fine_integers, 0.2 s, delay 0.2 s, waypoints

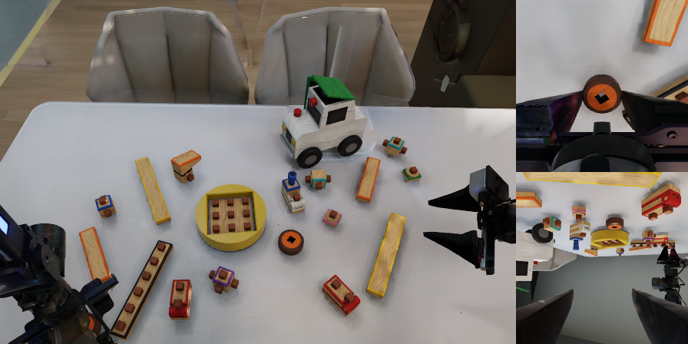R 315 -296 174, 43 79 -43, -88 48 -1, 61. L 261 303 18, 1 0 -100, 53 -85 1, 51. Camera 5 27 702, 64 -7 -76, -11 -99 0
31464,-29598,17450,-10730,17861,6591,6142,26077,30326,1846,30149,8722,191,5138

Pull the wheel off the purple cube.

31344,-29356,17736,-10651,17750,6740,6300,25993,30421,1677,30172,8754,183,1085
